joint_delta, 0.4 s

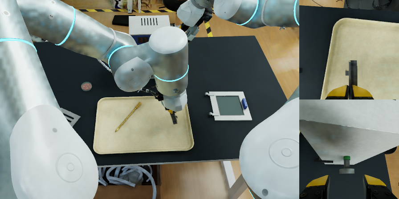R joints -117 47 -18 84 -34 49 7, 928 -138 182, 15 42 -89, 98 2 18, 54. L joints 135 33 -3 111 78 51 7, 636 -91 72, 4 -14 -99, -18 97 -15, 3. Camera 76 26 857, 62 -3 -79, -4 -100 1

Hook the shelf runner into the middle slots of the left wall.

R500500500500500500500501 L496513491509496492503497
